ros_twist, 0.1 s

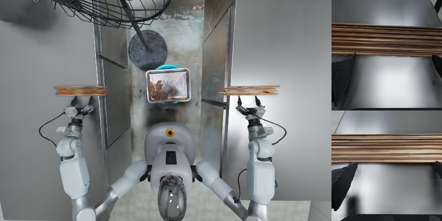R 499 -438 805, 86 0 -51, 0 -100 0, 92. L 500 523 804, 86 -1 -51, 0 -100 3, 92. Camera 530 20 1600, -14 2 -99, 0 -100 -2

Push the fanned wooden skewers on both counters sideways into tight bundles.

right_twist: {linear: {x: -0.064, y: 0.130, z: 0.071}, angular: {x: -0.34, y: -0.23, z: 0.10}}
right_gripper: {position: 0.092}
left_twist: {linear: {x: -0.057, y: -0.123, z: 0.075}, angular: {x: 0.31, y: -0.27, z: -0.10}}
left_gripper: {position: 0.092}
